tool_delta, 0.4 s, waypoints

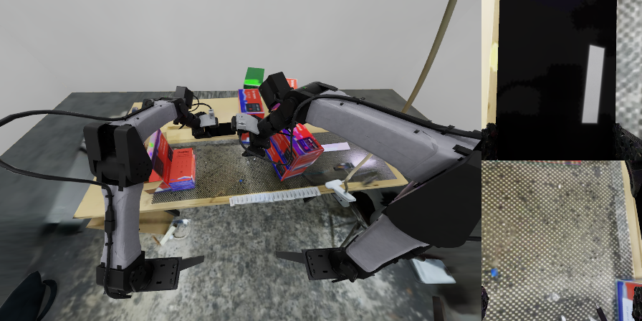R 20 372 318, -59 80 14, -4 -20 98, 94. L -155 495 504, 41 83 38, 14 36 -92, 69. Camera 546, 1 84 54, 100 -2 0

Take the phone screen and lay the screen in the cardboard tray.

R499501502500500500499 L481488524504497501486
